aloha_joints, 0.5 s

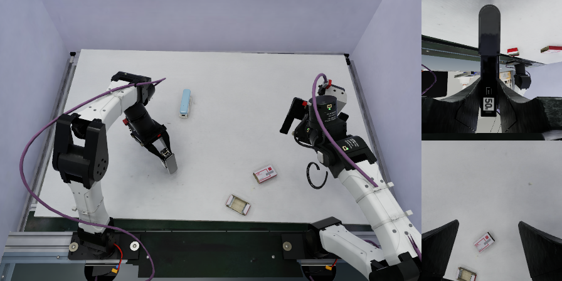R joints 18 56 55 -37 18 29, 286 -255 219, 81 -8 -58, -23 -95 -20, 94. L joints -16 110 87 -83 27 -50, 243 138 122, -35 -37 -86, 65 -76 6, 24. Camera -175 12 948, 49 -1 -87, 0 -100 1
[-0.278, 1.923, 1.523, -1.453, 0.480, -0.879, 0.25, 0.307, 0.982, 0.960, -0.645, 0.317, 0.502, 1.00]

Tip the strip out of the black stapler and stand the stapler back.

[-0.332, 1.895, 1.353, -1.382, 0.625, -0.994, 0.00, 0.307, 0.982, 0.960, -0.645, 0.317, 0.502, 1.00]
